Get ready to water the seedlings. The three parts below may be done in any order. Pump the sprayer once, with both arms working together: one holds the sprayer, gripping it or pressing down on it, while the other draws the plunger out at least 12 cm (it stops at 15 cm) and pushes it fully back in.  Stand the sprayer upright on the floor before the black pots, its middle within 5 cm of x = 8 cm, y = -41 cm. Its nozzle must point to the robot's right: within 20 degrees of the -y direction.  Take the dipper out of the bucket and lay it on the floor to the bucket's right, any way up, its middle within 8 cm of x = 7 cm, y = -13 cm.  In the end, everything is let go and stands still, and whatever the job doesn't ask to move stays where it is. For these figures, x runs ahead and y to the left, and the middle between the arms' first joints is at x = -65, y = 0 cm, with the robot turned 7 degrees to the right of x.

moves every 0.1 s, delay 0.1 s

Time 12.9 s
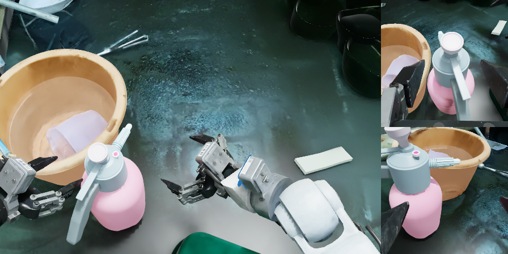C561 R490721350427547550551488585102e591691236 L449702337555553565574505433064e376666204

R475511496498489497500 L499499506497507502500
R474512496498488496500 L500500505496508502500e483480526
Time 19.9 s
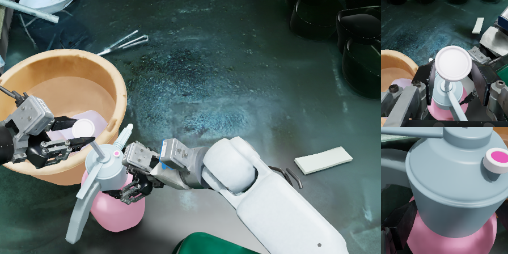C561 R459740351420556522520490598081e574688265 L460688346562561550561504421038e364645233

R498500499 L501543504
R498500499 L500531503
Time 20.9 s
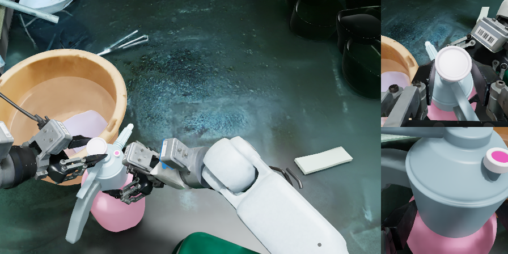C561 R459740351420556522520490598081e574688265 L461708349562561550561503421038e366649236

R498500499 L499514501
R498501499 L499513501
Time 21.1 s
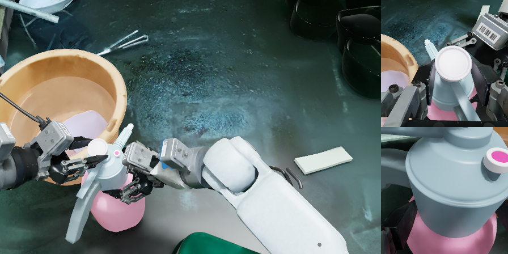C561 R459740351420556522520490598081e574688265 L461710349562561550561503421038e367650237

R498501499 L499512500
R498500499 L499510500
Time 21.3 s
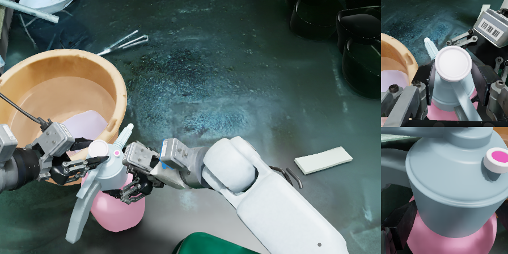C561 R459740351420556522520490598081e574688265 L461711349562561550561503421038e367651237

R498500499 L499508500
R498501499 L499506500e499497502
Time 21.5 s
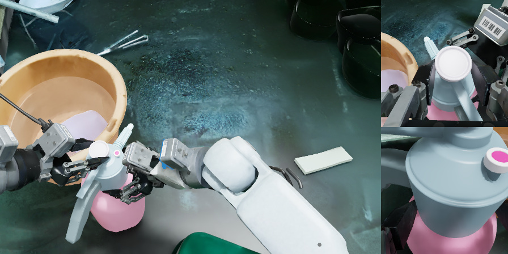C561 R459740351420556522520490598081e574688265 L461712350562561550561503421038e367651237

R498501499 L499505500e499497502
R498500499 L498504499
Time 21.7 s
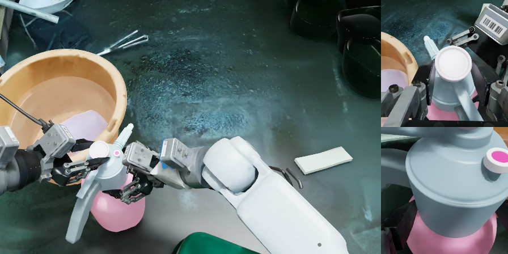C561 R459740351420556522520490598081e574688265 L461712350562561550561503421038e367650237

R498500499 L498504499
R498501499 L498504499
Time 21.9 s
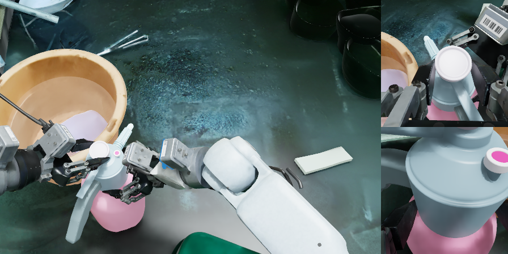C561 R459740351420556522520490598081e574688265 L461712350562561550561503421038e367650238

R498501499 L499504499
R498500499 L499504499
R498500499 L498503499499500500526
R498501499 L498502499499500500526
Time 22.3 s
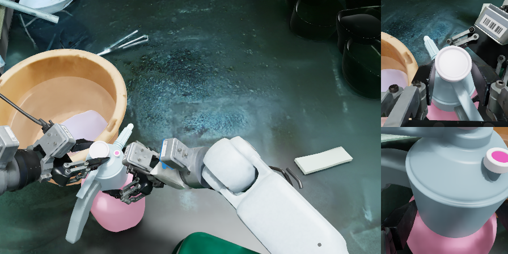C561 R459740351420556522520490598081e573688265 L462712349562561549561503420041e367650238

R498500499 L498502500499499500521
L496503501499499501506
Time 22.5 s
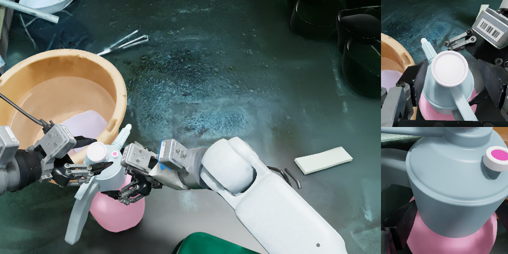C561 R458740350420556522519490598081e573688265 L462712349562561549560502420062e367650238

L487493495
L478482490
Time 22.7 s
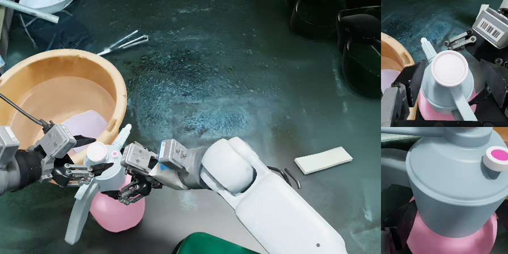C561 R458740350420556522519490598081e573688265 L461711348563561548560501420062e366648236

L478482492
R504493500e509495502 L477499503500499505500
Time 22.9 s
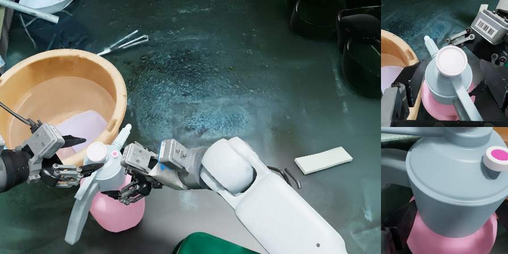C561 R458740350420556522519490598081e574688265 L456706347562561549561502421062e364645234

R508485499e515494501 L471512511499499508500
R507484500 L473511513499498507500
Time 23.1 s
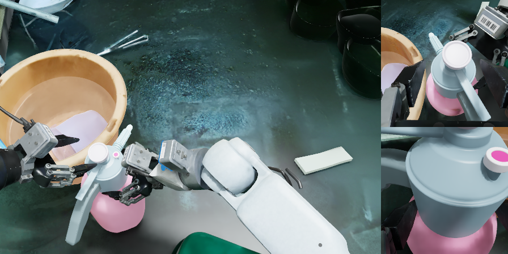C561 R461740349421557521519491598081e576687265 L452708348559565549560505420062e364644234

R510479503501503502490 L475514515498498507500
R514473504502505503490 L475520518498499508500
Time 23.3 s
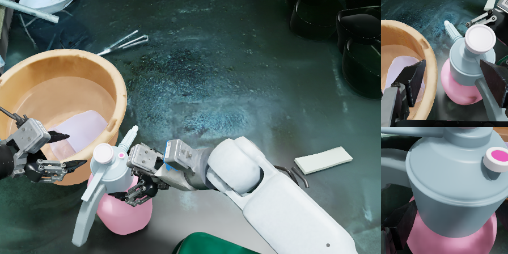C561 R463739349421558522521491597081e579687263 L449711350556567548560507421062e364644236

R518471506502506502490 L470522522498498509500
R511476506502504502490 L477516515499498506500
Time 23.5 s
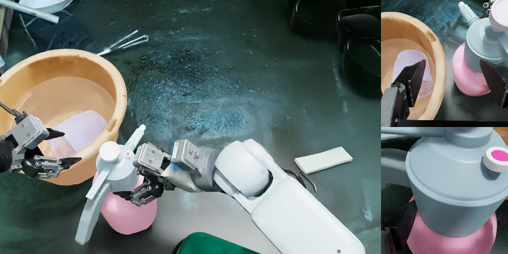C561 R468736349423558526525491596081e582687261 L444715354552571548560509421062e365646239

R512479511502504503490 L478515515499498506500
R519483516502506503490 L474520518498498508500e504499516
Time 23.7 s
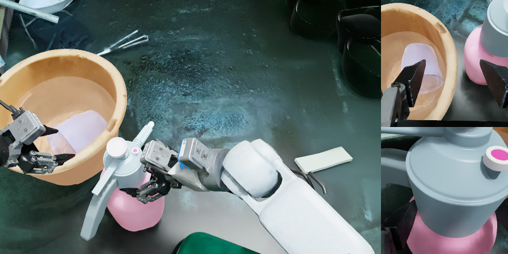C561 R470734350423557527527491596081e584687260 L441717357549573548560511421062e366646241

R528485521502507501490 L471522522498498509500e505499519
R519486516502505501490 L477515515499498507500
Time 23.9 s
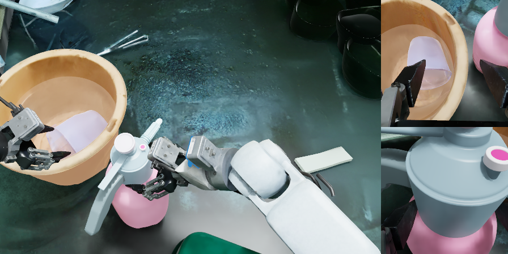C561 R476733353425558532532490594081e586686258 L436721361545576547560514421062e367647244

R516486517502505502490 L478515514499498507484
R520486520501506503490 L473519517499498508484
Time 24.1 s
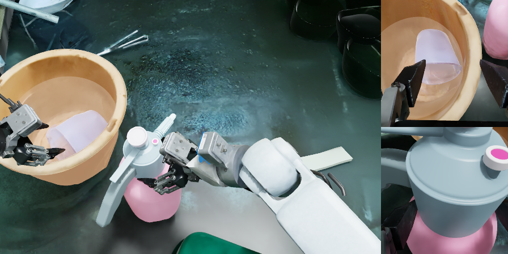C561 R479733355425557534535490593081e588686257 L433724363541578547559516421058e368647247

R529488526502507502490 L470522520498498509488
R521490522502505501490 L476516514499498506500
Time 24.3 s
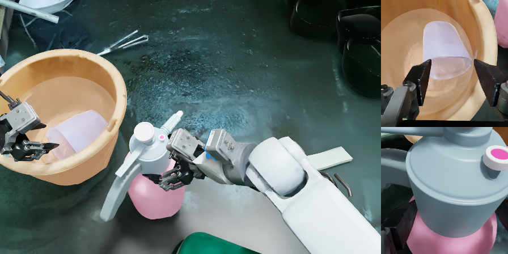C561 R485732359427557537539490592081e589685257 L429728367537581547559519421047e370648250

R520491520502505502490 L487507508499498503500
R522489521501506502490 L490504503
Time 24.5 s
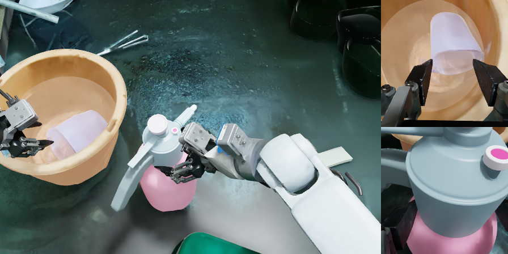C561 R489733361428557539542491590081e590685256 L427730368535581547559519422047e370648251

R531489528502508501490 L493503503
R522490522502506501490 L492503502
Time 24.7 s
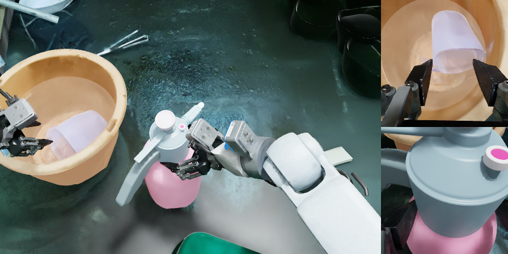C561 R495733365430558543546490588081e591685256 L426730369535582546559519422047e371648252

R520490520502505502490 L494503502
R522490521502506502490 L493503502e499493503
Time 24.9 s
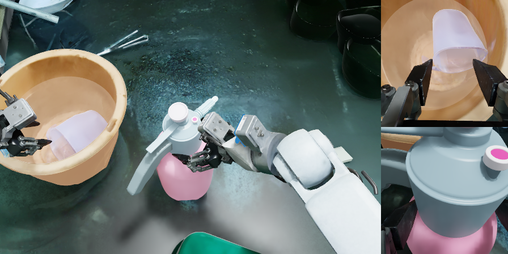C561 R498733368431557545549491587081e592684255 L426730369535582546559519422047e371648252

R532490527502508501490 L493504502500500502500e498493504
R523489522502506501490 L490503502
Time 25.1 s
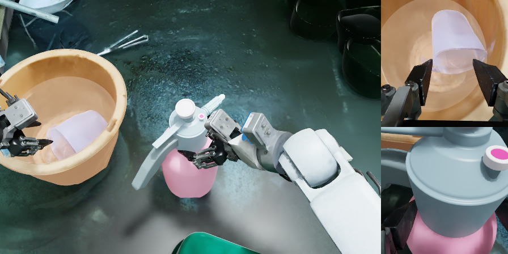C561 R505733372434557549553490584081e593684255 L426731369535582546559519421047e371647253

R521489520502505502490 L491502502
R523488523502506502490e506494504 L492503503
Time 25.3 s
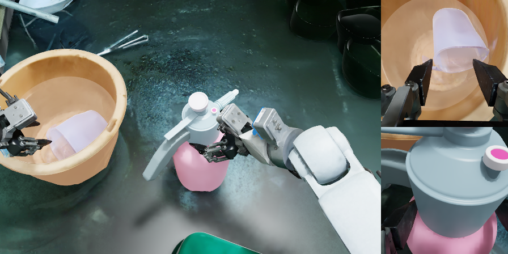C561 R508733374435557550556491582081e594683255 L426731369534582546559520421047e371647253

R532488529502508501490e507493505 L492503503500499502500
R523488523502506500490 L493503502
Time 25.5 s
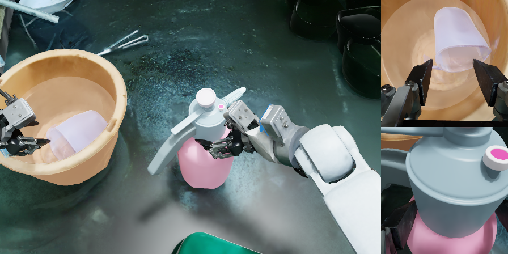C561 R515733378438558554560490579081e595683256 L425731370534582546558520421047e371647253

R520488521502505502490 L493502502
R523488523502506502490 L492503502
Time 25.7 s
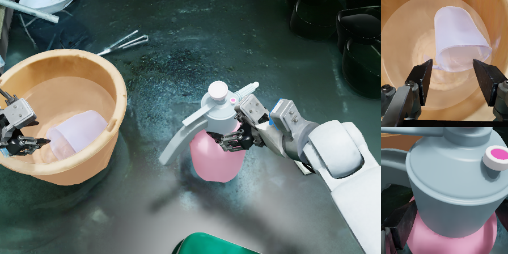C561 R518734380440558555562491578081e595682256 L425732370534582546558520421047e371647253

R532488529503508501490 L492503502499499502500
R523486523503506501490 L493503502e499494504
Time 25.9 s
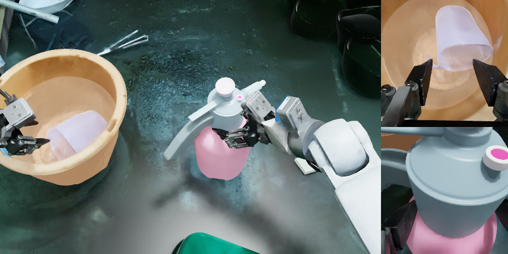C561 R524734384443558558566490574081e595682256 L424732370533582546558520421047e371647254

R522486522503505502490 L493502502e499493504
R524487524502506502490 L491503503
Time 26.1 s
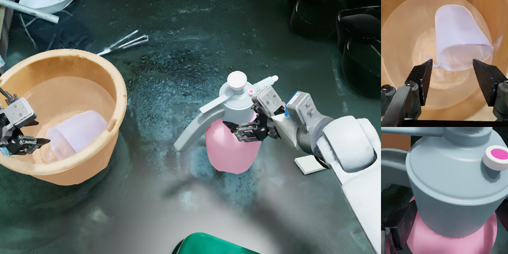C561 R528734387445558560568491572081e596681257 L425732370533583545558520421047e371646255

R532487529502508501490 L490503503500498502500
R523486523503506501490 L492503502
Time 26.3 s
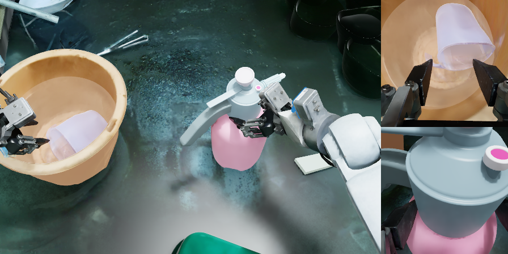C561 R534734391448558563572490569081e596681258 L424733371532583546559520422047e371646255

R521486522503505501490 L493503502
R525487525502506501490 L493503502
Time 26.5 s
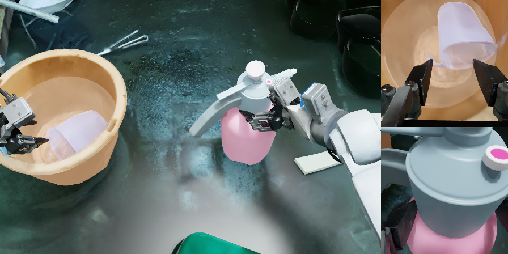C561 R538734393450558564574490566081e596680259 L424733371532583546559521422047e371646255

R532486530503508501490 L492503502500499502500
R523485523503506502490 L493502502
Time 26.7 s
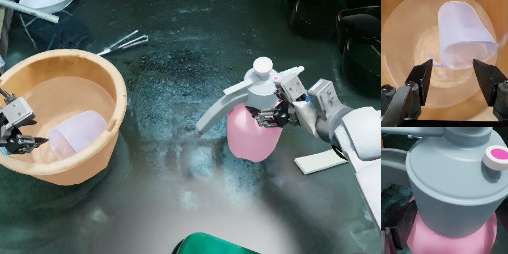C561 R544734398454558567577490562081e595680260 L423733371532583546559521422047e371646255

R520486521503505502490 L493503502
R523487524502506502490 L492503502
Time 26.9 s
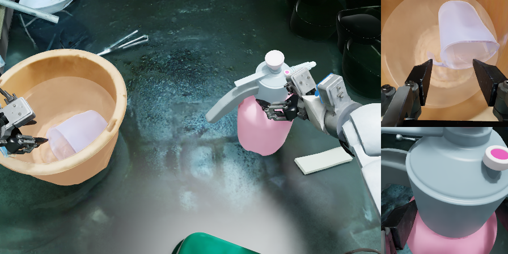C561 R548735400455558568579490560081e595679261 L423733372532583546559521422047e371646255

R532485530503508501490 L491504503500499502500e500494504
R524484524503506501490 L493503502e499493504
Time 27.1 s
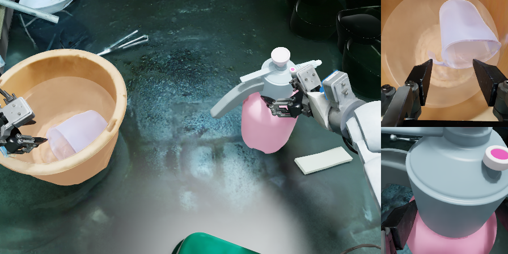C561 R554735404459558570582490556081e595679263 L423734372531583546559521422047e371645256

R522485522503505501490 L492502502
R524487524503505501490 L491502502
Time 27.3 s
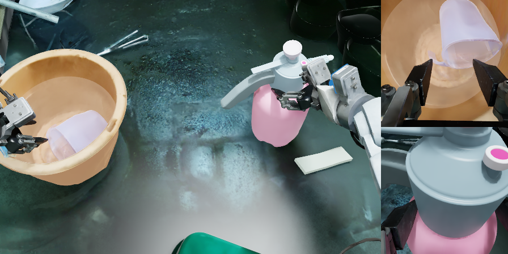C561 R557735406461558572584490553081e594678265 L423734372531583546558522422047e371645257

R532486529503507501490 L491503503499499502500
R524485523503506501490 L492502502
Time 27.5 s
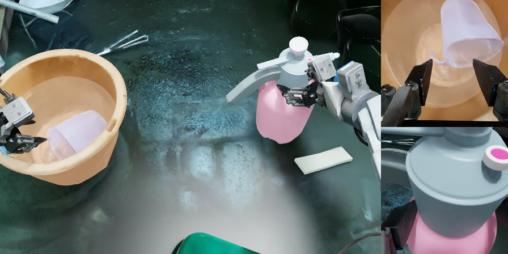C561 R564735410464558573586490550081e594677267 L422735372531584546558522422047e371644257

R521488521503506501490 L493502502
R520491522503505501490 L491503502
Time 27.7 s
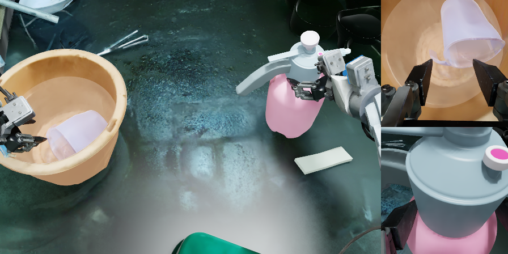C561 R567735413467558575588490546081e593676269 L422735373530584545558522422047e372645258

R522490523503506501490 L492504502
R518488518502505501490 L493503502500499502500
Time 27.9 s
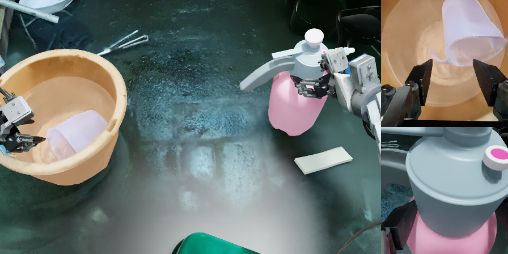C561 R572736416470558576590490543081e592675271 L421735373530584545558522422047e372645258

R508493512502503501490 L493502502
R502498510503502501490 L493502502
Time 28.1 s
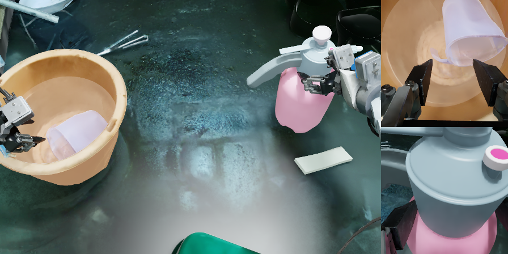C561 R574737417472558576591490541081e591674272 L421736373530584545558522422047e372645258

R502499509503502501490 L492502502
R503497509503502500490 L492503502
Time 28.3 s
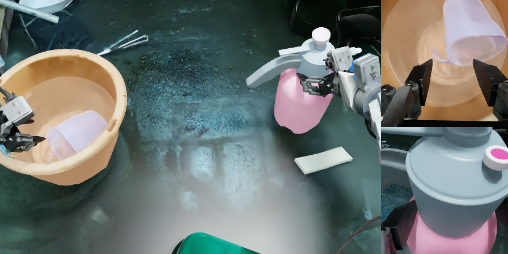C561 R574739417472558577591490540081e590675273 L421736374530584546558522422047e372645258

R503494509503501500490 L493502502e499494503
R504497507 L494502502500499502500e499494504
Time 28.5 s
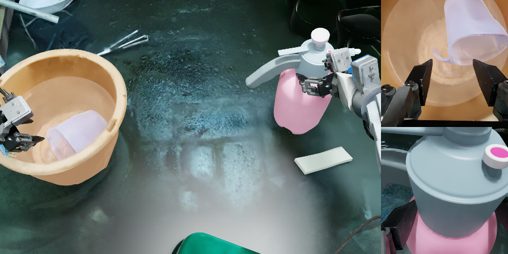C561 R573739418472556578591490540081e589675273 L421736374530584545558522422047e372644259

R505500505 L491502502
R505503503 L491503501
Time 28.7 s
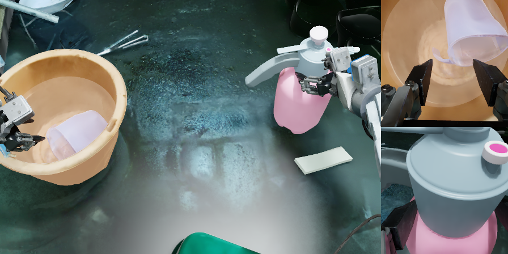C561 R573739419472555578591490540081e588675274 L420736374529584546558523422047e372644259

R505505502 L492503502
R506504501 L493502502
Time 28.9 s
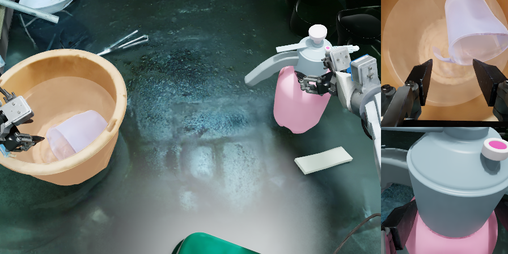C561 R573739420472555579591490540081e588674275 L420737374529584546558523422047e372644259

R507504499 L494501501
R507504499 L494501501
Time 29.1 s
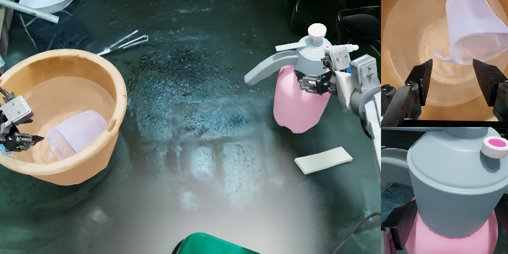C561 R573739420472554579591490540081e587674275 L420737374529584546558523422047e372644259

R507504499 L494501501
R507504499 L495501500
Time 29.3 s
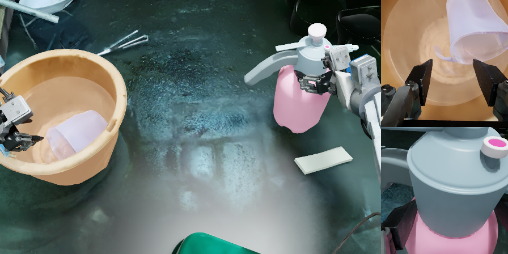C561 R573739420472554579591490540081e587674275 L419737375528584546558523422047e372644259

R507504498 L497500500
R507504498 L497500500
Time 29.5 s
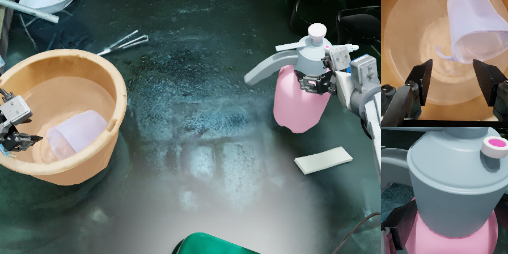C561 R573739420472554579591490540081e587674275 L419737374528584546558523422047e372643259

R507504499
R507504499
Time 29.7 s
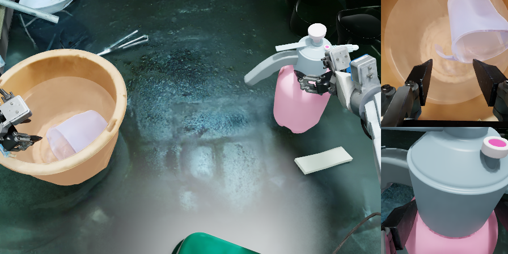C561 R573739420472554579591490540081e587674275 L418737375528584546558523422047e372643259

R506504499
R506504499
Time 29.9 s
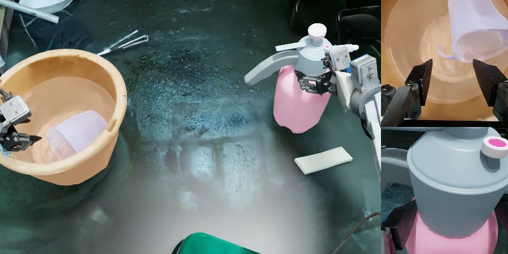C561 R573739420472554579591490540081e587674275 L418737375528584546558523422047e372643259

R506504499
R506504499499502499521 L506512507497501503500
R506504499499502499521 L512524513493502505500
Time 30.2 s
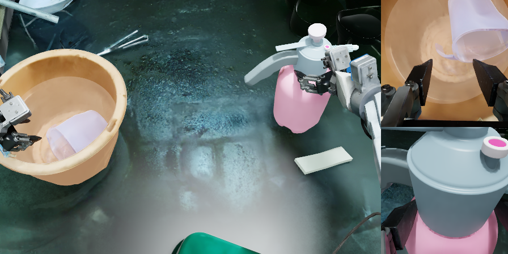C561 R573739420472555579591490539083e587674275 L418739375526586545558523422047e374644262

R505504498499501499518 L513518510495502503500
R501501499500500500506 L504518511
